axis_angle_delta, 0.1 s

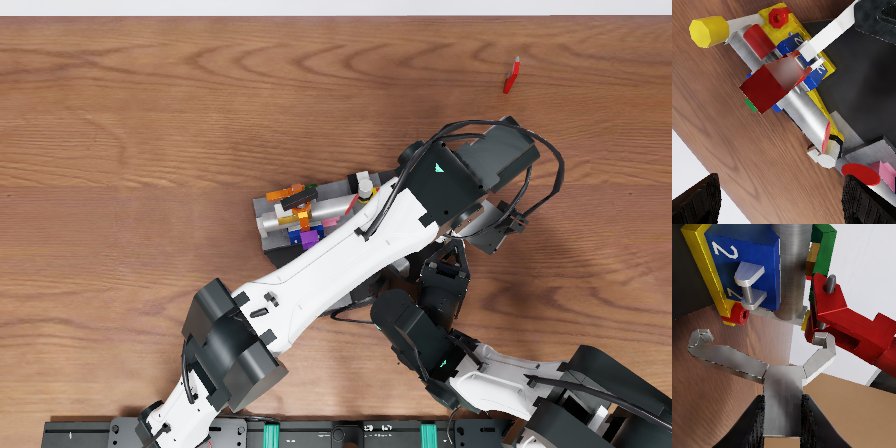R 278 -158 96, 89 -37 -25, 28 3 96, 18. L 330 -115 199, 42 -11 -90, -75 53 -41, 59. Camera 41 24 908, 32 0 -95, 0 -100 0

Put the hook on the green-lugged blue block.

right position: 0.2 0.2 0.7; rotation: 0.71 -0.71 0.00 2.2; gripper: 0.0
left position: 0.0 0.0 0.0; gripper: 6.0
